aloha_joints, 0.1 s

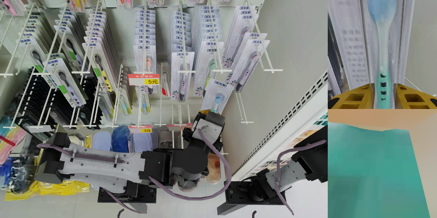R joints -65 91 94 -60 -47 -47, 270 -508 789, 83 -1 -56, -3 -100 -2, 94. L joints -94 55 42 12 -69 0, 139 -36 824, 91 -41 0, -41 -91 -2, 18. Camera -151 80 1371, 49 2 -87, 1 -100 -2
[-1.636, 0.967, 0.728, 0.217, -1.202, 0.000, 0.19, -1.126, 1.583, 1.639, -1.050, -0.828, -0.827, 1.00]

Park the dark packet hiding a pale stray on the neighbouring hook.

[-1.624, 1.057, 0.742, 0.286, -1.292, -0.009, 0.00, -1.126, 1.583, 1.639, -1.050, -0.828, -0.827, 1.00]
